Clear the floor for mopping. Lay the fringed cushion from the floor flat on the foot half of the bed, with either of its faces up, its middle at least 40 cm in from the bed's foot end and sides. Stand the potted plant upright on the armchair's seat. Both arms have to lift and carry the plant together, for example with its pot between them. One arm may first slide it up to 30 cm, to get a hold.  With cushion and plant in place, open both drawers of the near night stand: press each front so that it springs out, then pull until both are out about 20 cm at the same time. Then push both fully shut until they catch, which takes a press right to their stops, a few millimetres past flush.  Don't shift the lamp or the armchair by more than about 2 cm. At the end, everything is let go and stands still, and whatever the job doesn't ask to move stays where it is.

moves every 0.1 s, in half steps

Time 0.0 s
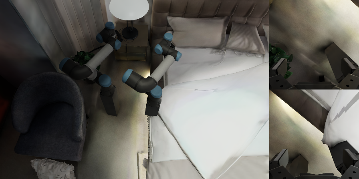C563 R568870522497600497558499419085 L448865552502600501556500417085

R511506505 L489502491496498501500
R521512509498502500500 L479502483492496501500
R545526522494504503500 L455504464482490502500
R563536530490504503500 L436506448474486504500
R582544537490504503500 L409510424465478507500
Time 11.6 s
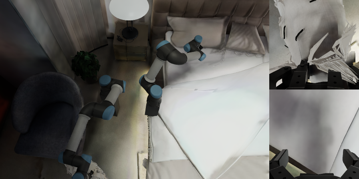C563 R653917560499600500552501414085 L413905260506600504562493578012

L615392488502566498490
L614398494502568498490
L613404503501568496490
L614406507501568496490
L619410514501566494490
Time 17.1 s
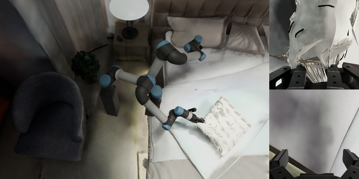C563 R653917560499600500552501414085 L658918372585544472542410487013

L514556510503498510490
L507536509503500506490
L505526509
L501520510
L501518508
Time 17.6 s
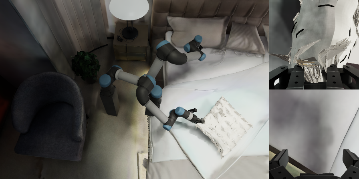C563 R653917560499600500552501414085 L659922373584546472544411486014

L501518508
L501518508
L501514506
L501512506
L501512506
L501512506
L501512506
L501512506
L501512506
L501512506
L501512506
L501512506
L501512506
L501512506500498502540
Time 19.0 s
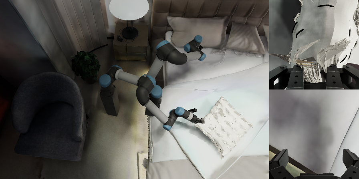C563 R653917560499600500552501414085 L659922373584546472544411486014

L501512506500498502540
L501512506500498502540
L501508506502500500533
L501502504500500500522
L502498502500500500510
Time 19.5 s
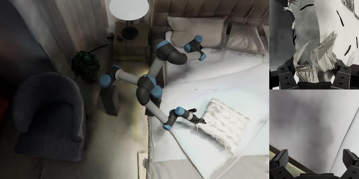C563 R653917560499600500552501414085 L659924374584547473545412485055

hold
L502496500
hold
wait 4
L490492503
L481486507
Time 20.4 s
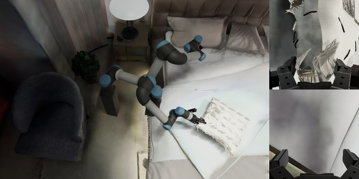C563 R653917560499600500552501414085 L659924374584548473545412486056

L459470512
L443456514
L432436517
L430424518
L433412515
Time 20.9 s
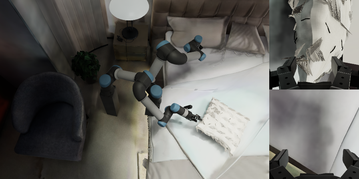C563 R653917560499600500552501414085 L646913379584548473545412485056

L439408512
L453408508
L462412505
L476432501
L482452498
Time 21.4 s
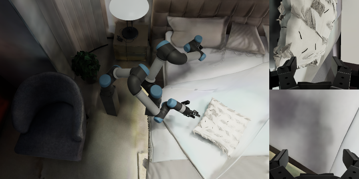C563 R653917560499600500552501414085 L637896382584547473545412486056

L489476495
L493488495
L497496494
L497496496
L497496496
L497496496
L497498496
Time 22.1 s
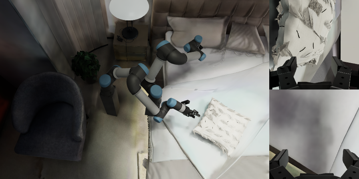C563 R653917560499600500552501414085 L637894381584547473545412486056

hold
hold
hold
hold
L492496501503498504487
L484490504507498505487
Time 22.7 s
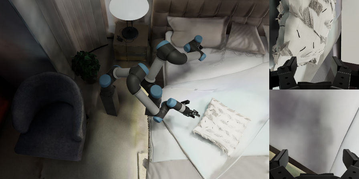C563 R653917560499600500552501414085 L636893381583548474546413485049

L465480511514498512488
L452472517521498517500
L421458529528496526500
L400448540533498532500
L378440553533500534500
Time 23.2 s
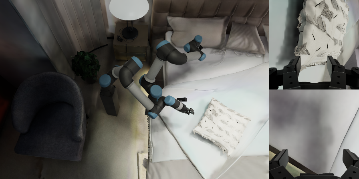C563 R653917560499600500552501414085 L620885387573567487562427470043

L371440558533502532500
L364444565526504531500
L364446567524506531500
L365450573518506530500
L367454573516506528500
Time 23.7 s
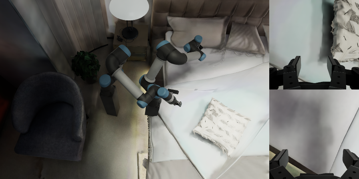C563 R653917560499600500552501414085 L589872403554584500575452455043

L367460579510506529500
L367462579508506529500
L368464585506504527500
L369466587506504527500
L371470592506502525500
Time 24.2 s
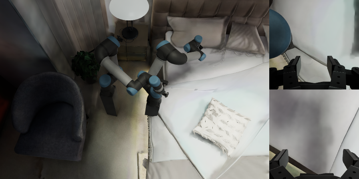C563 R653917560499600500552501414085 L558864422534594504582473450043

L374472594504502526500
L376476600504500526500
L376478600502498526500
L379486605504494526500
L381490607502492526500
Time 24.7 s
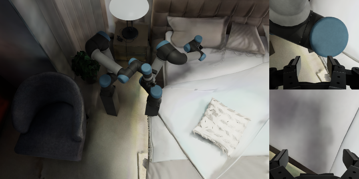C563 R653917560499600500552501414085 L529859445514599507586491451043

L384498613504490528500
L386502612504488528500
L391512618506482529500
L393516620506478531500
L400526625509472535500
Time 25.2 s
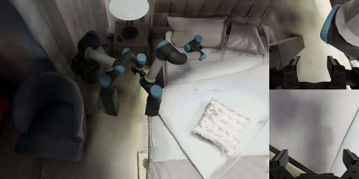C563 R653917560499600500552501414085 L504860471489599511592514463043

L406532626509466537500
L415542631511460539500
L419548632512456541500
L425554631512452545500
L427554631510450547500
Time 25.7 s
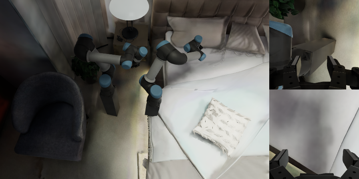C563 R653917560499600500552501414085 L485870501455589510589546496043

L429556631508450547500
L427558631506450546500
L427560629502452542500
L424562625497454541500
L424564623495458537500
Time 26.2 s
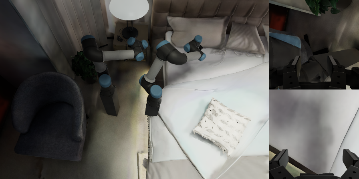C563 R653917560499600500552501414085 L468883531427568489563572527043

L424566621492460533500
L425570619492462527500
L427574619491464521500
L427578617492468517500
L429582617492472513500
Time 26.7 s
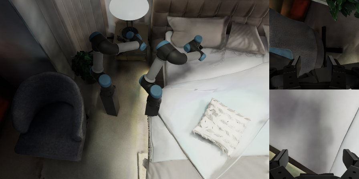C563 R653917560499600500552501414085 L450900557422551464539585537043

L429586615493474509500
L431590614495476505500
L428594611496478503500
L428596609498480500500
L426600605500480498500
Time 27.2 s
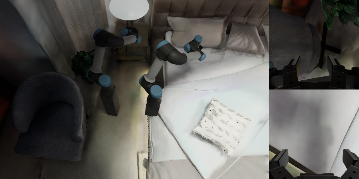C563 R653917560499600500552501414085 L434920583428547449529587540043

L425600603500480498500
L423604599501482496500
L422604597503482495500
L418608594505482493500
L416608592505482495500
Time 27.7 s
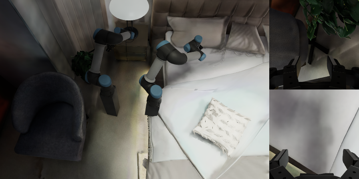C563 R653917560499600500552501414085 L417943605438551440525585547043

L413610587505482493500
L411610585507482493500
L406612579509482491500
L403612576509482491500
L400612568511480490500
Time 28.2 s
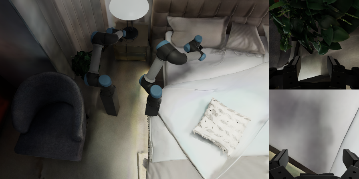C563 R653917560499600500552501414085 L397967624450559436523580556043

L400614562511480490500
L394614555513478490500
L392616551514478488500
L389616543516478488500
L388616540518478487500
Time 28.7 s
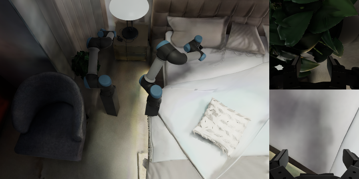C563 R653917560499600500552501414085 L373991636467570437519571568043

L389612529519478489500
L390608523519478489500
L405592511517482492500
L420578507515486492500
L445554499509490495500
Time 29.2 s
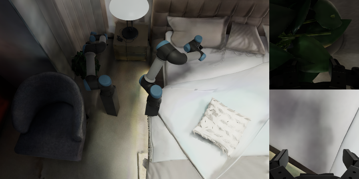C563 R653917560499600500552501414085 L352999641480580444513559579043

L460540499505492495500
L479522497
L489514495
L497508494
L497506496
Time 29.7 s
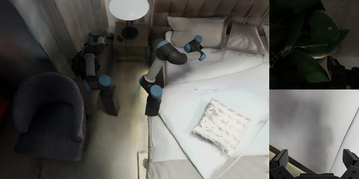C563 R653917560499600500552501414085 L348999641483581444512558581043

L497504496
L497506496
L497506496
hold
hold
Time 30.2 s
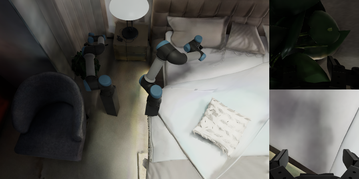C563 R653917560499600500552501414085 L348999641483581444512558581043

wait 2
L492500497504496501500
L485500496506490503500
L468494490515476508500
L456490488521466509500
L437486482530452514500
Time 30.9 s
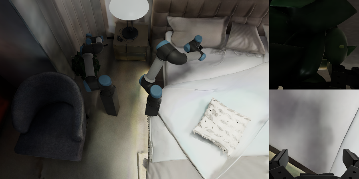C563 R653917560499600500552501414085 L342999638488586450496550587043

L427484484534446515500
L422490476536440515500
L422496474538442515500
L435526470532452512500
L446548471525462509500
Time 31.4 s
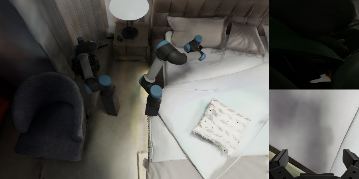C563 R653917560499600500552501414085 L326999632495596471454523586043

L471560478513480504500
L485556482506490501500
L498552486
L496548488
L497542490
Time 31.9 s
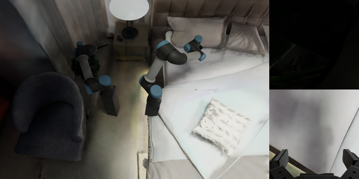C563 R653917560499600500552501414085 L323999628496597475449519584043

L497536492
L499520496
L498508498
L498500500500500502481
L498500500500500502481
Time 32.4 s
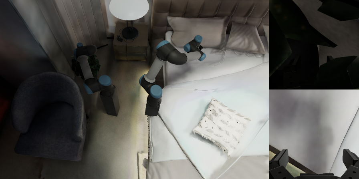C563 R653917560499600500552501414085 L322999627495597475448519584035

L500500502500500500460
L500500502500502500473
L500500502500502500478
L500500500500500500484
L502500500500500500484
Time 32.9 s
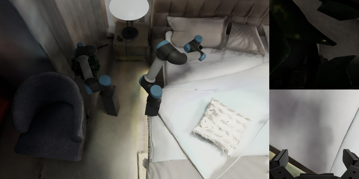C563 R653917560499600500552501414085 L322999627496597475449519584016

L500500500500500500484
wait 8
R490506501498500500460 L505500503
R478510505498500500460 L509498505500498502490
R451524511494500503460 L520496511
R431534515494500503475 L528494516500496500490
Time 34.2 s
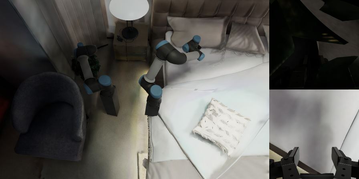C563 R648919561498600498552499414048 L324999628495597475448519583016

R400548522491500505491 L542494525500494498490
R382558524491500505500 L548494530500492498490
R364564527489500506500 L556494537500490500490
R360568525490500503500 L557496537500490500490
R356570526490500503500 L560496538500490500490
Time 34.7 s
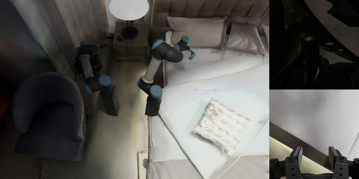C563 R620932567495599491551495414043 L334999634496597474443519580016

R356572524490498503500 L560498538500492498490
R354570522492498503500 L562498540500490498490
R353570520494498501500 L562498538502490498490
R355570520496498501500 L562496538502490500490
R355572520 L560496538502492500490
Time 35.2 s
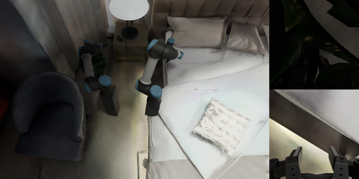C563 R587948572494599486552491415043 L346999641498597474437519575015

R355572518498496500500 L560496538500490500490
R353570516 L557496537500490498490
R353570514500494500500 L549496532500492498490
R353570514502496502500 L542496527500494498490
R354570512504494501500 L531496520
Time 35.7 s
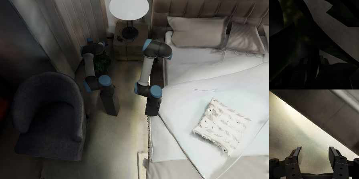C563 R555963576494599487555492417043 L356999647500596474433520572015

R354570510506496501500 L526496517
R352570508506496501500 L515496510
R352570508508496503500 L511496507
R352568508510496503500 L507496505
R354568510513496504500 L507496505
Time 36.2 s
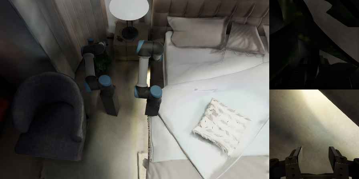C563 R521978578493600494558499418043 L358999649500596474433520571015

R352566508513496504500 L507496505
R352566508513496506500 L506498503
R350564508515496506500 L505498503
R350562508515496508500 L503498504
R349560506517496510500
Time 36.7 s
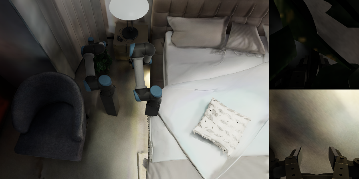C563 R488993581488599505560511421043 L359999649501596474433520571015

R349560506518496512500
R349560506520496511500
R348558507518496514500
R346554507520496515500
R346552507520496515500
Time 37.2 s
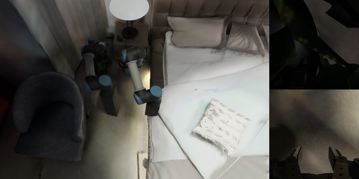C563 R453999583477595520560530426043 L359999649501596474433520571015

R346550507520494515500
R346550507521494517500
R350546508521496519500
R354542510521496519500
R378534509516498516500
